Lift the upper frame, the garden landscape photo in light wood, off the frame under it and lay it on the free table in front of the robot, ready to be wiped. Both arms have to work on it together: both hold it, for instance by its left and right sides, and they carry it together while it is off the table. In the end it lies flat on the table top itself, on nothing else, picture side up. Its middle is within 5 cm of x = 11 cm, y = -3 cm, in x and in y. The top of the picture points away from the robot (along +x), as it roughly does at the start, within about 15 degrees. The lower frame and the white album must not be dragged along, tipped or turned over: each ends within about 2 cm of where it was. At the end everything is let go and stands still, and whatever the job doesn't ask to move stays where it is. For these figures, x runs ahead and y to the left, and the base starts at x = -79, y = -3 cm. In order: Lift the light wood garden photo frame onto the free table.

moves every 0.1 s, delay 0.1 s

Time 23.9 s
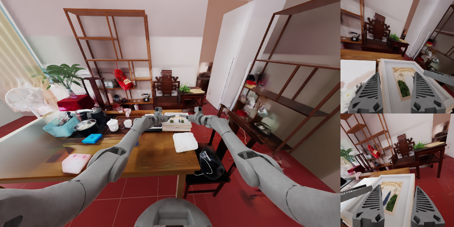C533 R536633449467545583593529521118e564590293 L497637447542544580590469470119e434582300 E500533

R500517497 L499512499
R498510498499501500484 L502507499500500501484
R496505498499500500484 L504503499500500501484
R496503498499500500478 L503502500500500500479
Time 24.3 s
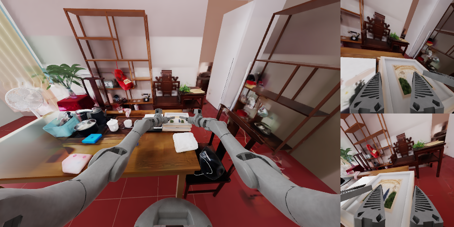C533 R536637449468545583594529520106e563590292 L497640447541544580590469470106e435581300 E500533

R495502498499500500486 L505501499500500499487
R493502498499499501492 L506500498500500499492
R489501497 L509499497
R489495496 L509493497
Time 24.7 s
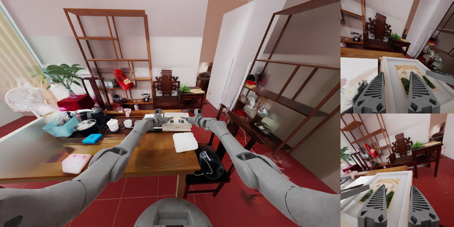C533 R538637449470546584594527518089e563590292 L496641448539544580591471471091e435581300 E500533

R489489495501498502500 L508487496
R489484495502498502500 L509483496501502498500
R490484495501499502500 L509483495501502497500
R490484495501499503500 L509483495501502497500
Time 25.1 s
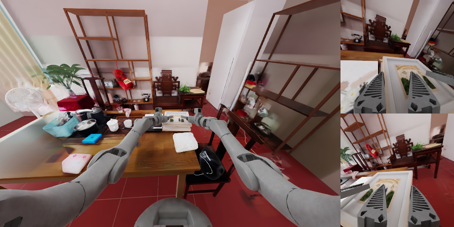C533 R537634449471545584595526519090e564591291 L495637447539544581592472471091e434582299 E500533

R489483495501498503500 L509483495501502498500
R490485495500498503500 L509486495
R490491497500498503500 L509491496500501497500
R490496497500498503500 L509496496500501497500
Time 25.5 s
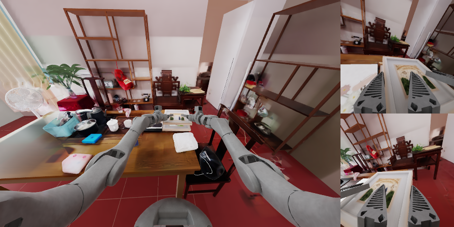C533 R537629448471544585595525520090e564592290 L495631447539543581592473470091e433584298 E500533

R490497497500498503500 L509498497499501497500
R490497497500499503500 L509497497499501497500
R489497497500499503500 L509497498
R490497498500498503500 L509497498
